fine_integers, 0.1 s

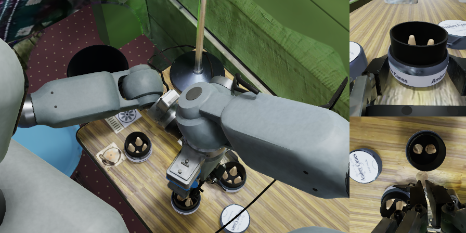R 289 -121 93, 0 0 -100, 0 100 0, 7. L 360 -171 14, -16 -95 -27, -98 17 -1, 62. Camera 22 -237 960, 37 25 -89, 55 -83 0
28935,-12068,9315,-2,31383,-2,713,35956,-17075,1382,12562,-15040,9620,6187

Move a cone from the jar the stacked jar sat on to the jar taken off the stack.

28095,-11549,9304,245,31387,-3,0,35967,-17063,1379,12571,-15045,9615,5491
